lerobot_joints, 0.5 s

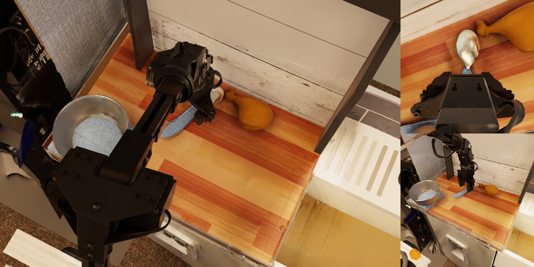R joints 9 28 4 0 57 30, 368 63 30, 1 1 -100, -36 -93 -2, 46. Camera 74 -102 767, 33 17 -93, 45 -89 0
{"j1.pos": 9.1, "j2.pos": 28.3, "j3.pos": 4.1, "j4.pos": 0.0, "j5.pos": 57.2, "j6.pos": 30.3, "grip.pos": 81}

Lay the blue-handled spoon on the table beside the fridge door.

{"j1.pos": 9.0, "j2.pos": 30.3, "j3.pos": 5.2, "j4.pos": 0.0, "j5.pos": 54.2, "j6.pos": 29.8, "grip.pos": 0}
